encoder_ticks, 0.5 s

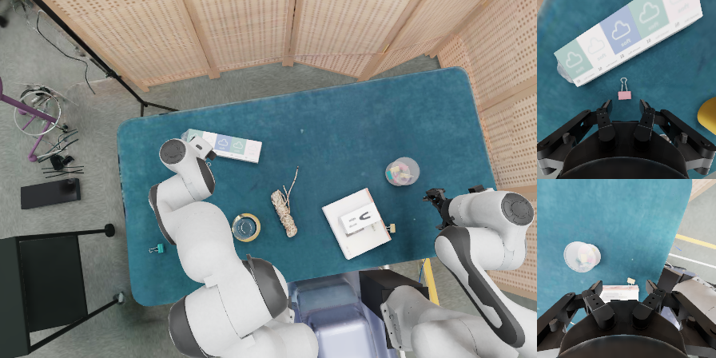R joints 0 -31 -8 -163 -3 132 21, 332 -286 194, -1 2 -100, -94 -34 0, 85. L joints 14 24 8 -122 -5 145 22, 528 467 64, -1 1 -100, -67 -74 0, 55. Camera 351 231 1181, 12 -1 -99, -6 -100 0
2045,1694,1962,191,2008,3545,2287,85,2207,2318,2137,656,1995,3702,2300,55

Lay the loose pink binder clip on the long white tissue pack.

2028,1674,1957,207,1983,3516,2269,85,2210,2330,2136,669,1980,3705,2293,55
